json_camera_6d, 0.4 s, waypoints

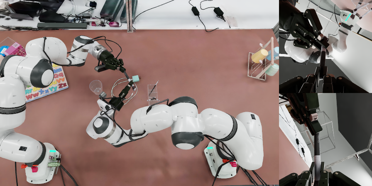R -48 -53 1085, 57 -80 21, 18 -12 -98, 16. L -95 -132 1093, 72 56 -40, 64 -34 69, 11. Camera 1220, 1 -43 -90
{"right": {"position": [-0.048, -0.053, 1.085], "rotation": [-0.802, -0.592, -0.077, 0.184, -0.123, -0.975], "gripper": 0.016}, "left": {"position": [-0.095, -0.132, 1.093], "rotation": [-0.251, 0.754, 0.607, 0.643, -0.339, 0.687], "gripper": 0.011}}

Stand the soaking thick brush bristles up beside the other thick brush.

{"right": {"position": [-0.048, -0.053, 1.086], "rotation": [-0.802, -0.593, -0.074, 0.184, -0.128, -0.974], "gripper": 0.000}, "left": {"position": [-0.093, -0.132, 1.091], "rotation": [-0.246, 0.758, 0.604, 0.645, -0.337, 0.686], "gripper": 0.031}}
